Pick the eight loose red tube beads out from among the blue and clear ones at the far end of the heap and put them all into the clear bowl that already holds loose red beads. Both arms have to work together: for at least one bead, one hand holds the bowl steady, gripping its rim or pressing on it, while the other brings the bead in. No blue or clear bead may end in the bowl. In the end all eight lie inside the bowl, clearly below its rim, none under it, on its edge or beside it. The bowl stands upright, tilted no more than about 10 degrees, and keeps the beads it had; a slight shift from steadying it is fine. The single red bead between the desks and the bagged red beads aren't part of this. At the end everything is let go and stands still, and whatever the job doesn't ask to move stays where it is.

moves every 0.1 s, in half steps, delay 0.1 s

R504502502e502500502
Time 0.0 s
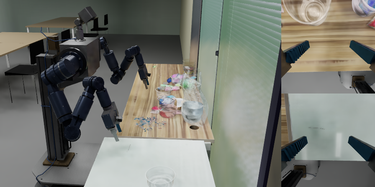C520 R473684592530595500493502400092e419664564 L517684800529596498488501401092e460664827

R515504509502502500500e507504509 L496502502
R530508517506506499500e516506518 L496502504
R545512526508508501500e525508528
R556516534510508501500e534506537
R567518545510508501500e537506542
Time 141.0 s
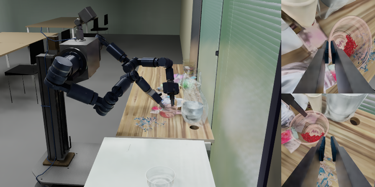C520 R542689693559579518535495406012e460642622 L561697727509589456442469425005e490632789

R511580469483516510500e491490547
R507564469485514508500e490492541
R505548471488512505500e492492535
R504528483492508503500e494496521
R501510494e497496510
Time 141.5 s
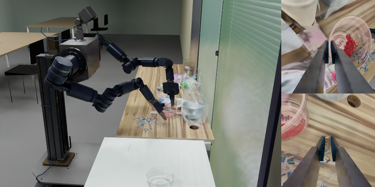C520 R544705686554584500524485404012e458640631 L561697727509589456442469425005e490632789

hold
hold
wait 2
R500500498
R502500496
R504502496
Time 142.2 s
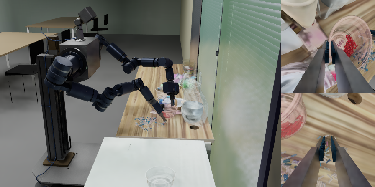C520 R543706686554584500524485404012e457640632 L561697727509589456442469425005e490632789

R502502496
R502502496
R502502496
R500502496
R502502496
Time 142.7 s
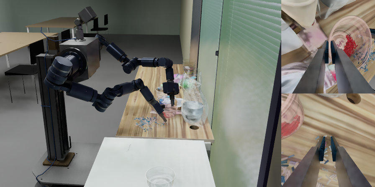C520 R544706685554584500523485404012e458640631 L561697727509589456442469425005e490632789

R502502498
R500504498
R500504496
R502504496
hold
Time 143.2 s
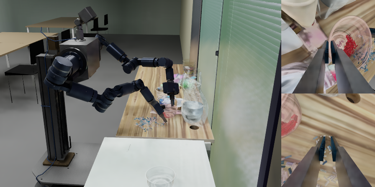C520 R544706684554584500523485404012e458640631 L561697727509589456442469425005e490632789

hold
Re505496491
Re505496491
hold
hold
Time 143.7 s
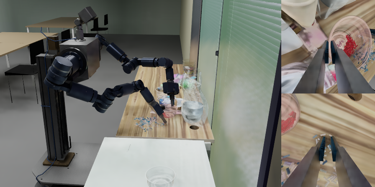C520 R544708684554584500523485404012e458640630 L561697727509589456442469425005e490632789

hold
hold
R502502498
R504502498
hold
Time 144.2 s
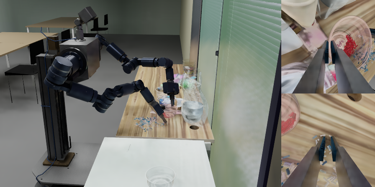C520 R544708684554584500524485404012e458640630 L561697727509589456442469425005e490632789

R500504500
R500506500
R500504500
hold
hold
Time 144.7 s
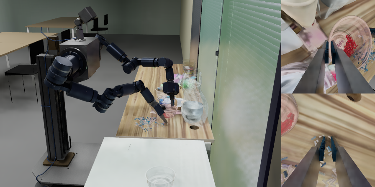C520 R545708683554584500523485404012e458640630 L561697727509589456442469425005e490632789

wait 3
R502502498
R504502498
R504500498
R504500498
R504502498
hold
